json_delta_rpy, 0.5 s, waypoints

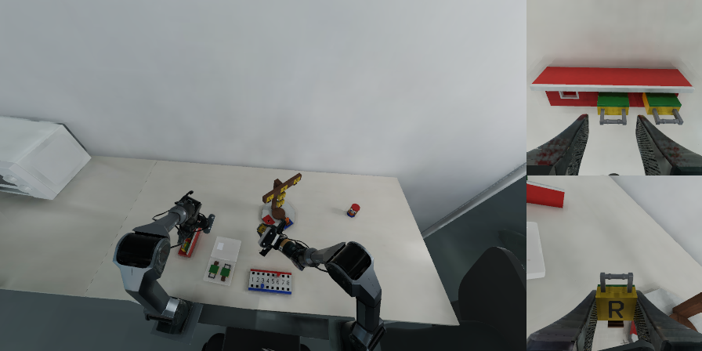R 331 39 75, 61 68 -41, 79 -48 39, 33. L 290 349 80, 2 27 -96, -100 7 0, 49. Camera -56 18 917, 63 4 -78, 10 -100 2

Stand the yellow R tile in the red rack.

{"right": {"position": {"x": -0.1, "y": 2.5, "z": -6.5}, "rotation": {"roll": -1.3, "pitch": 0.2, "yaw": 0.2}, "grip": 0.23}, "left": {"position": {"x": 2.6, "y": -38.3, "z": 52.3}, "rotation": {"roll": -6.6, "pitch": -0.5, "yaw": 15.7}, "grip": 0.50}}
